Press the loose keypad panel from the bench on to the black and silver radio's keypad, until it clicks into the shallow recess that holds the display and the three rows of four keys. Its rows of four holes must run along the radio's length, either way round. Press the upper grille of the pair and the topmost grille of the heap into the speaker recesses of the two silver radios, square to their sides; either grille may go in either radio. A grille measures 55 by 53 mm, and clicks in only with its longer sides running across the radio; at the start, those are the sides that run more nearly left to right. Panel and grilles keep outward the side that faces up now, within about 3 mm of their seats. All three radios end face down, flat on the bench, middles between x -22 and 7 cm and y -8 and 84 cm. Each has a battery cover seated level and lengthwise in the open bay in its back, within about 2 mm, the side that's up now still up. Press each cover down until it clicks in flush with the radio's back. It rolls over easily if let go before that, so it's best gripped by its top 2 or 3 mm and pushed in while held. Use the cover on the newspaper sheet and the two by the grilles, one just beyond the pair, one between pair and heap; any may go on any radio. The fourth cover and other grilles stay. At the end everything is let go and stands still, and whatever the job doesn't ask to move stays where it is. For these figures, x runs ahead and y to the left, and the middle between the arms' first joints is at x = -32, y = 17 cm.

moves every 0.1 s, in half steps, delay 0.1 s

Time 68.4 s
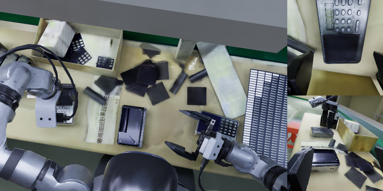C580 R519698270409500543541478588079e584670226 L448718289502600500400502504079e431652259

L496502499
hold
hold
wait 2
R498500500500498500500 L502512502503498504500
R494500503500496502500 L505524503503498506500
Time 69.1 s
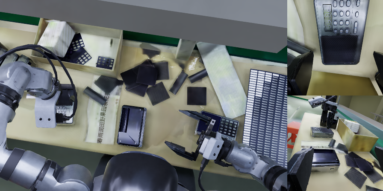C580 R519698270409500542541478588079e584670227 L447719289502600500400502503079e431652259

R494500503 L504522501
R495502505500494502500 L502520502
R495502505502494502500 L500522500
R493500505503492504500 L502530500
R493500505503492504500 L502532502
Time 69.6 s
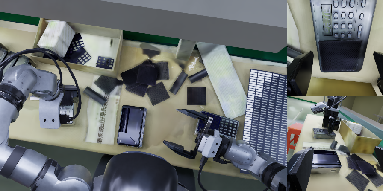C580 R518699270408499539538478590079e583672228 L447724289499600500400499502079e431653260

R497500505501496504500 L500522502
R497500505501496504500 L500516502e496512501
R494500503501494504500 L500514500e496512499
R493502505501492504500 L503506504
R493502505501492504500 L502498510
